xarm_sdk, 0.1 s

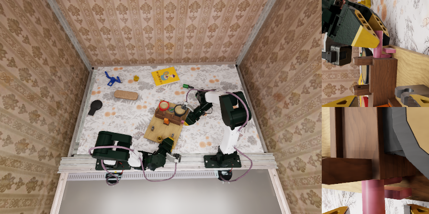R 233 -122 42, -35 67 -65, 68 -29 -67, 39. L 100 -28 82, 74 -63 -24, -27 5 -96, 35. Camera -169 16 958, 49 2 -87, -1 -100 -3
right.set_servo_cartesian([232.5, -122.4, 42.1, -134.3, -20.8, 46.7])
right.set_gripper_position(353)
left.set_servo_cartesian([99.7, -28.2, 82.2, -104.3, -7.5, -128.6])
left.set_gripper_position(315)

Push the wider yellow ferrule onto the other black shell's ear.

right.set_servo_cartesian([231.2, -123.8, 45.2, -133.5, -20.8, 46.5])
right.set_gripper_position(364)
left.set_servo_cartesian([99.6, -28.3, 82.0, -104.3, -7.5, -128.7])
left.set_gripper_position(320)
